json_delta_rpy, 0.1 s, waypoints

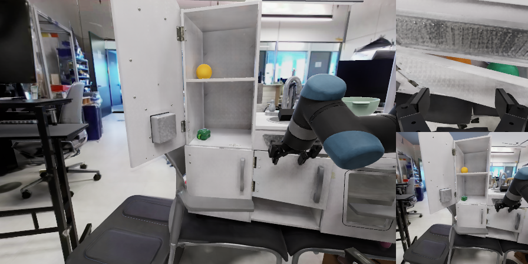R 679 -43 161, 52 -23 -82, -41 -91 0, 69. Camera 212 401 415, 92 -29 -25, -30 -95 -3

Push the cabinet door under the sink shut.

{"arm": {"position": {"x": 0.9, "y": -17.1, "z": 2.0}, "rotation": {"roll": 0.2, "pitch": 0.1, "yaw": -0.1}}}
